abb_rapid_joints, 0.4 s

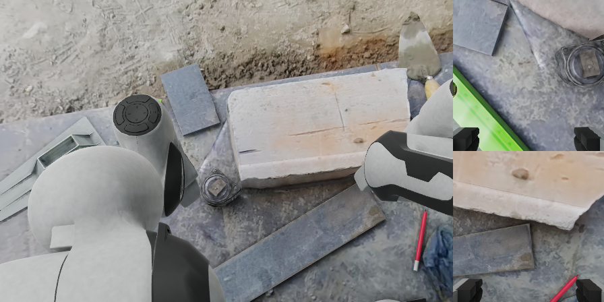R joints 0 -14 -14 -170 2 145 21, 281 -257 135, -17 11 -98, 16 -98 -14, 78. L joints 10 6 -14 -158 3 164 100, 385 172 102, 0 -1 -100, -87 -49 1, 77. Camera 105 96 1059, 29 -5 -96, -17 -99 0
T_ROB_R: MoveAbsJ [0.3,-13.6,-13.7,-169.5,2.1,145.5,20.5], vmax, fine, tool0;
T_ROB_R: g_MoveTo 78.0;
T_ROB_L: MoveAbsJ [10.0,5.8,-14.0,-158.3,2.8,163.6,99.5], vmax, fine, tool0;
T_ROB_L: g_MoveTo 76.9;

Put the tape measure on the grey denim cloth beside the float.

T_ROB_L: MoveAbsJ [2.5,6.1,-15.5,-161.5,7.4,167.5,84.1], vmax, fine, tool0;
T_ROB_L: g_MoveTo 78.0;
